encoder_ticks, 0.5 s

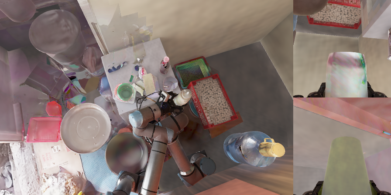R joints 103 -31 128 -250 -79 -5, 537 91 155, 81 39 -44, -43 90 -1, 76. L joints 57 -96 101 -158 -135 19, 438 -129 754, 14 -94 -31, 99 15 -2, 64. Camera 266 142 1705, 25 -9 -96, -31 -95 0
3223,1698,3500,-791,1150,1989,76,2697,957,3192,252,513,2268,64

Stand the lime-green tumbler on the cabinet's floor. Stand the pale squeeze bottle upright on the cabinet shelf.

3232,1703,3458,-756,1142,1993,37,2694,966,3198,215,510,2263,24
